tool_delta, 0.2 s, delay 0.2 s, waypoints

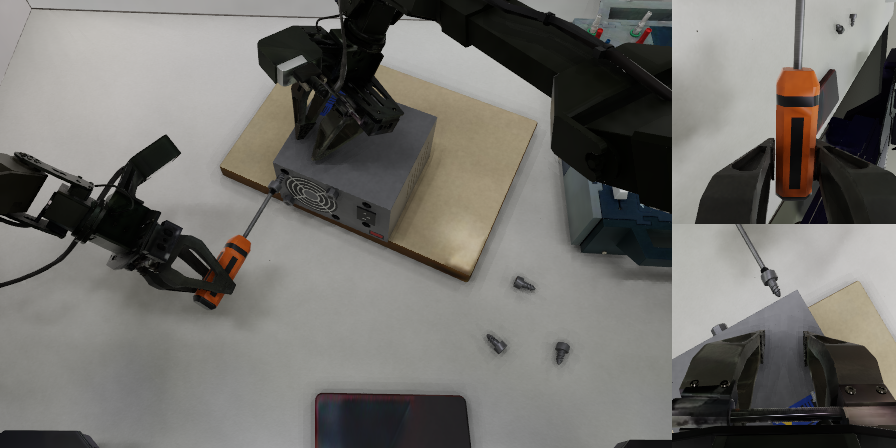R -44 545 383, -42 86 -28, -56 0 83, 29. L -152 573 217, 76 61 -23, 54 -79 -29, 24. Camera 677, -3 89 45, 100 4 0

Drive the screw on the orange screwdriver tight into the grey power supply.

R495500510500500500501 L501498501500500499476
